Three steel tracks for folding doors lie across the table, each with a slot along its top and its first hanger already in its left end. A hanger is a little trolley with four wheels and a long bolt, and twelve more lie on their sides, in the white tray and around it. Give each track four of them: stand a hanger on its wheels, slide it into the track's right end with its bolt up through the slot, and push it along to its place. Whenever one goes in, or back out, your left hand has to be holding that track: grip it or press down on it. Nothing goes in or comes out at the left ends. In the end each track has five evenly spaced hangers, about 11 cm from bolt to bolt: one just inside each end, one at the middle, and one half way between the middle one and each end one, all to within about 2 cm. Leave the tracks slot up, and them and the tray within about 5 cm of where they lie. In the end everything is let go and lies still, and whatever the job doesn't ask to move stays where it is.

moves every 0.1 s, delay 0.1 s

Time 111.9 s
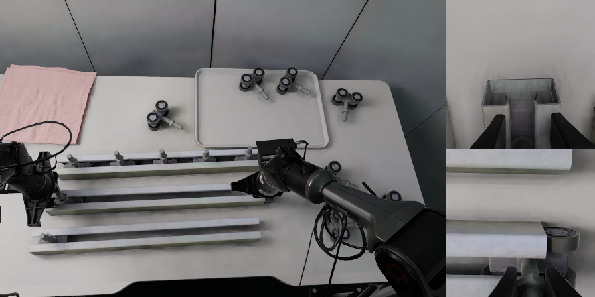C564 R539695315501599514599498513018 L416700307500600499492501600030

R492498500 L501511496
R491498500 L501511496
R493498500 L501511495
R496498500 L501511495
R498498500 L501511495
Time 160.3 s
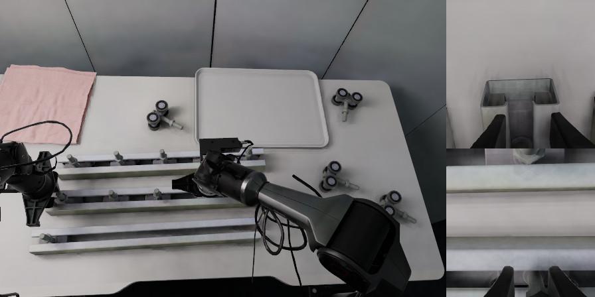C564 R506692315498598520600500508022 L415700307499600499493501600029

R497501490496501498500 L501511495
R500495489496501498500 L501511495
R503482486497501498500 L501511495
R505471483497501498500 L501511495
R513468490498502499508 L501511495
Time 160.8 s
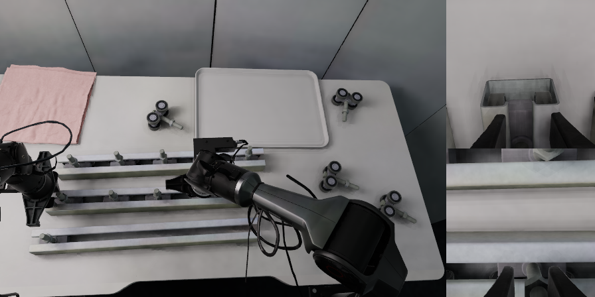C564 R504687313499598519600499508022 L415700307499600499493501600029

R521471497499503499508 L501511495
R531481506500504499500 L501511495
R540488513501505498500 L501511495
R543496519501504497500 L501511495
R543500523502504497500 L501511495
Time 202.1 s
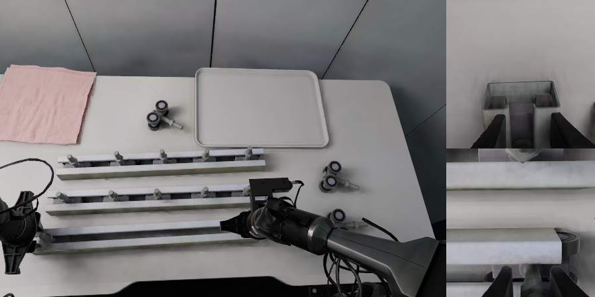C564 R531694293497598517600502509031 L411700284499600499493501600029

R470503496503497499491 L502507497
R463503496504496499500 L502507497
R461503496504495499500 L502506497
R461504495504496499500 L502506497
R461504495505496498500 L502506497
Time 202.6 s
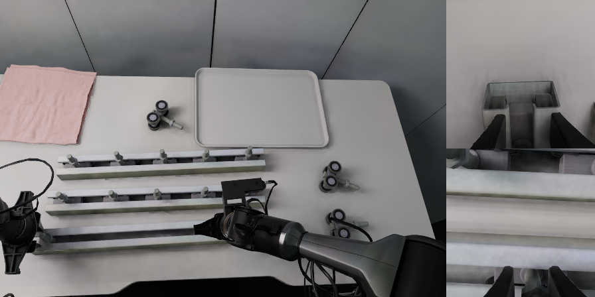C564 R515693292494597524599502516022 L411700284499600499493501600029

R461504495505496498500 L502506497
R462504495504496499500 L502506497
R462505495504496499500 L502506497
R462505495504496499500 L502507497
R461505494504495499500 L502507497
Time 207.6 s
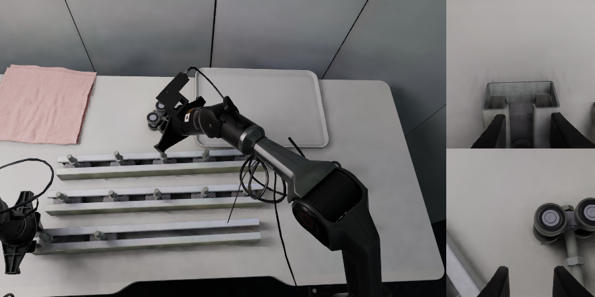C564 R480683353446578532553502585029 L411700284499600499493501600029

R510508516501495503500 L502506497
R510507514501496503500 L502506497
R509507513500497502500 L502506497
R508507511500497502500 L502506497
R507507509 L502506497
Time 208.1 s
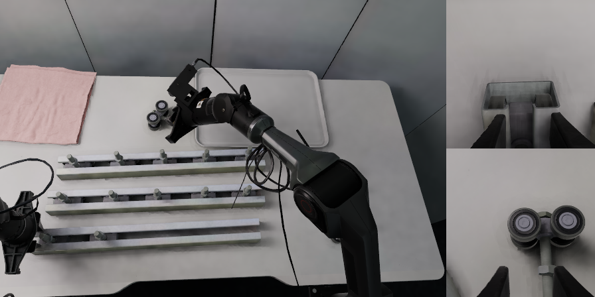C564 R482684359442575531548501588029 L411700284499600499493501600029

R506507505 L502506496
R506506505499499501500 L502506497
R507506505 L502507497
R507506507500499502500 L502507496
R507506506 L502506497
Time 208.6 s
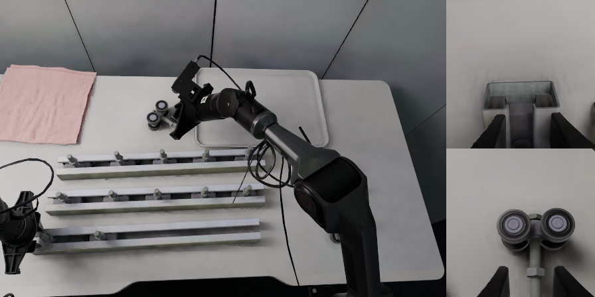C564 R484684361440574530546501589029 L411700284499600499493501600029

R505506504 L502506497
R504506502 L502506497
R503505501 L502506497
R503505501 L502506496
R503505501 L502506497
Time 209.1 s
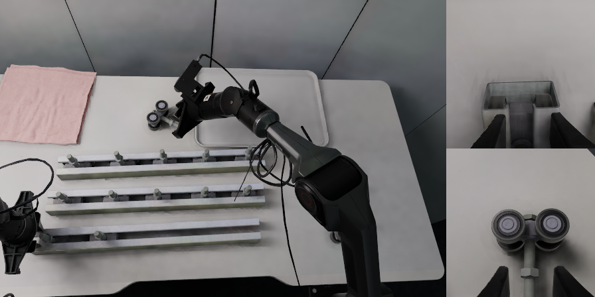C564 R484684362439573530545501589029 L411700284499600499493501600029

R503505501 L502507496
R502504500 L502507496
R502503499 L502506497
R501502499 L502506497
R501502499 L502506497
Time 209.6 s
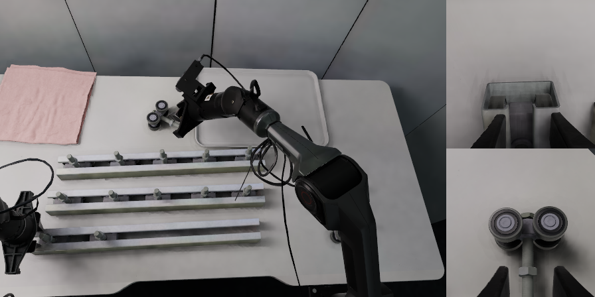C564 R485685362439573530545502589029 L411700284499600499493501600029

L502506496
L502506496
L502507496
L502507496
L502507496
R497508502 L502506497
R495517503500499500500 L502506497
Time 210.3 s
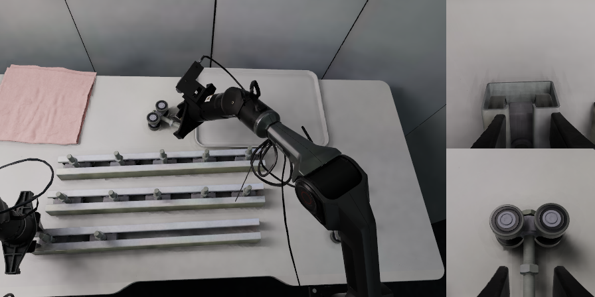C564 R485686362439574529545502589029 L411700284499600499493501600029

R491529505 L502506497
R487536506 L502507496
R485536507 L502506496
R484533506 L502506497
R486524505 L502507497
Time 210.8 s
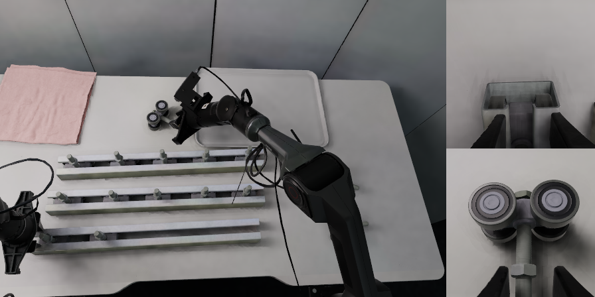C564 R483702364440575528546503589029 L411700284499600499493501600029

R486517503 L502507496
R490507502501499500471 L502506497
R492500501501499500471 L502506497
R494497501501499500483 L502506497
R494497500501499500483 L502506497
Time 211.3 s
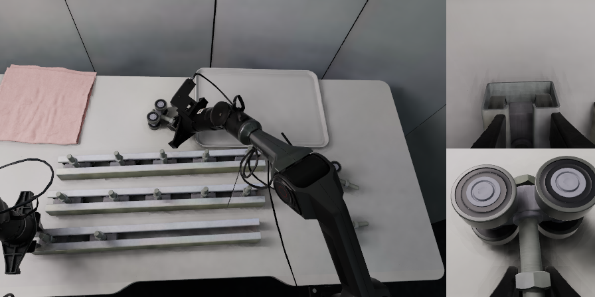C564 R480707365440575529546503589017 L411700284499600499493501600029

R494497499501498500484 L502506497
R494488498 L502506496
R495479498 L502506497
R493461495498500499490 L502507497
R490443492496501498490 L502507496
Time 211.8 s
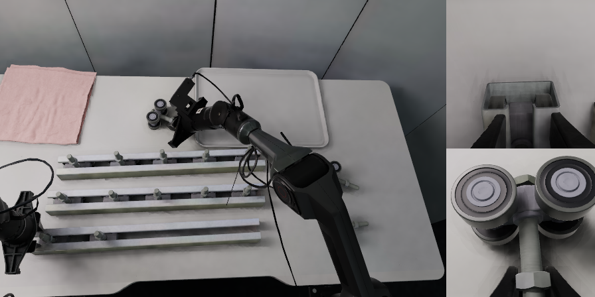C564 R481707364441577526545504589017 L411700284499600499493501600029

R494426494495508495490 L502506497
R499414499497515493490 L502506497
R500429505501513496490 L502506497
R508440501501514498490 L502506497
R514449494499515499490 L502506496
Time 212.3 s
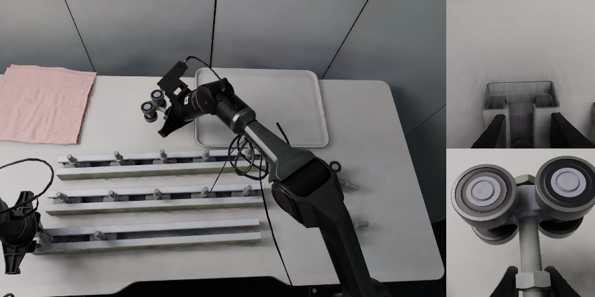C564 R481688361455586526556504583017 L411700284499600499493501600029

R520456483495515499490 L502506497
R521459476494514500490 L502507496
R521462472494512501490 L502507496
R520465470495511502490 L502506497
R520468469495511502490 L502506497
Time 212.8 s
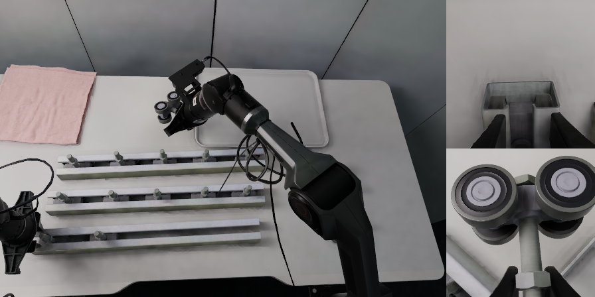C564 R492679351466592521571510569017 L411700284499600499493501600029

R521470470495511502490 L502506496
R522472470496511501490 L502506497
R522474470496510501490 L502507497
R523477470496510501490 L502507496
R523479469496510501490 L502506497
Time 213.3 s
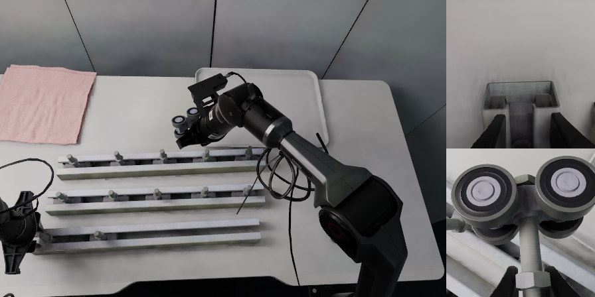C564 R503674336472595515581515556017 L411700284499600499493501600029

R523481469497510500490 L502506497
R524482469497510500490 L502506497
R524484469497510499490 L502506497
R525486468497509499490 L502506497
R525488468497509499490 L502506497
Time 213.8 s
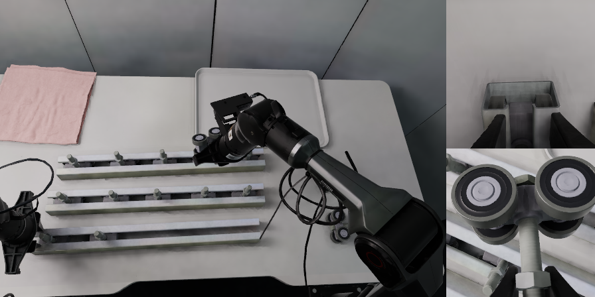C564 R514671322478597510589516543017 L411700284499600499493501600029

R525490468497509499490 L502506496
R525492469497509499490 L502506496
R526493469497510499490 L502507497
R526495468497510498490 L502507496
R527496468497509498490 L502506496
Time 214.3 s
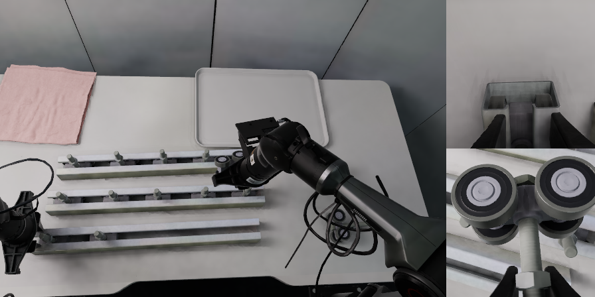C564 R526670308483599504595515529017 L411700284499600499493501600029

R527498468497509497490 L502506497
R527499469497509497490 L502507496
R527501469497509497490 L502507496
R527502469497509497490 L502506497
R527504468497509497490 L502506497
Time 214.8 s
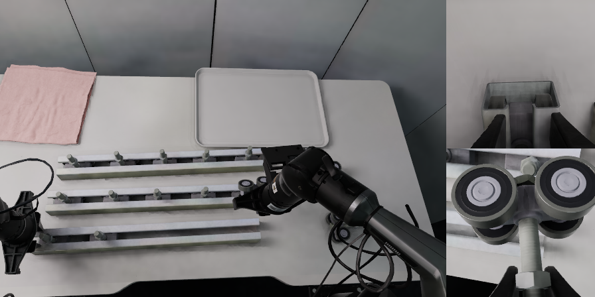C564 R538672294489599499598511516017 L411700284499600499493501600029

R528505468498509497490 L502506497
R528508469497509496490 L502506496
R527510470496509496490 L502506496
R520519478493510496490 L502507496
R514528485491510496490 L502507496
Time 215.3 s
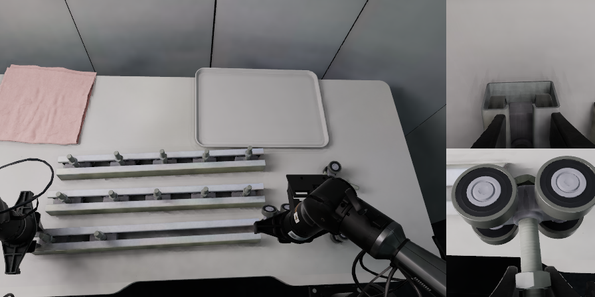C564 R549677281495600493600505503017 L411700284499600499493501600029

R509535491489512496490 L502507496
R505540494488512497490 L502506497
R502537496491510498490 L502506497
R502532497494508499490 L502506497
R501523499497505500490 L502506496
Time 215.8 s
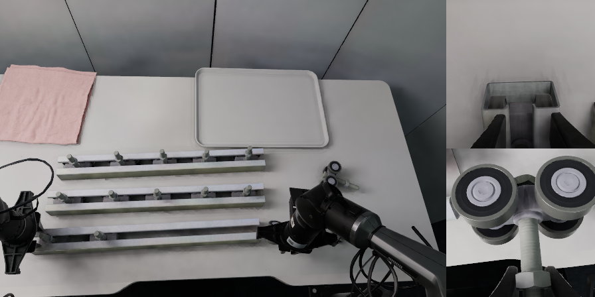C564 R552692278499598480600499490017 L411700284499600499493501600029

R500516500498503501490 L502506496
R501505503502502500524 L502507497
R502498506506501499524 L502507496
R503494512512500498517 L502506496
R505492515515500497500 L502506497
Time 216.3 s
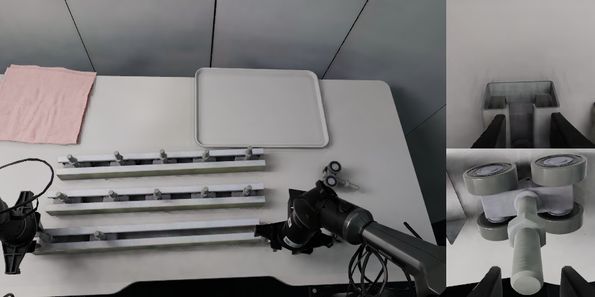C564 R552694280498599485599500487039 L411700284499600499493501600029

R505494514514500497500 L502507497
R506496512513500497500 L502507497
R506498510511500497500 L502506497
R505499509510501497500 L502506497
R504499508509501498500 L502506497
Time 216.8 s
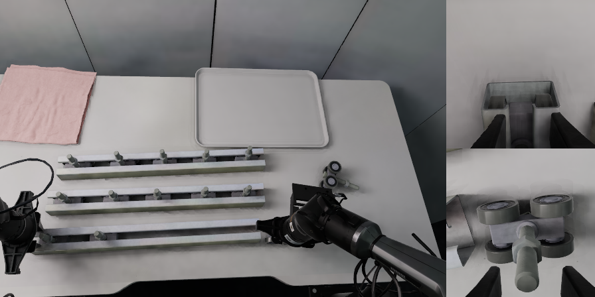C564 R553692286501600504599499488039 L411700284499600499493501600029

R504499507508500498500 L502506497
R504500504505500498500 L502506497
R504500503505500498500 L502506497
R504500503505500499500 L502506497
R503500502504500499500 L502506497
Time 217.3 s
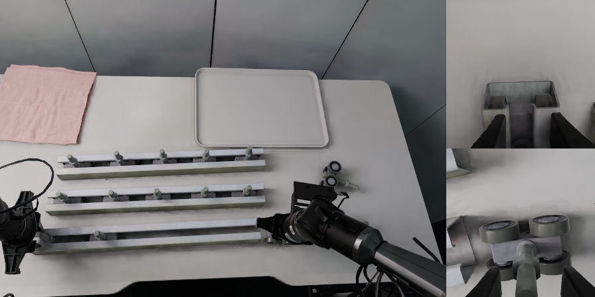C564 R553691289502599513599499487039 L411700284499600499493501600029

R503501501 L502506496
R503501499 L502506496
R503501498 L502507497
R503501498 L502507496
R503502498 L502506496
R502502498 L502506497
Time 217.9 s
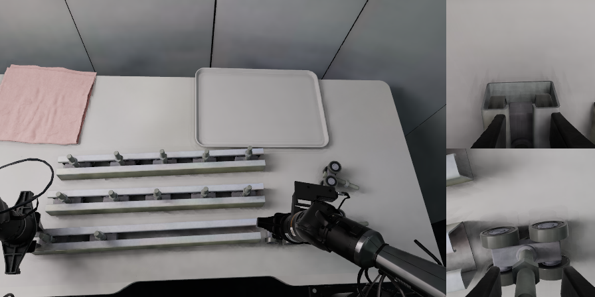C564 R553691289503599515599499487039 L411700284499600499493501600029

L502507497
L502507496
L502506497
L502506497
R499506500500497500490 L502506497
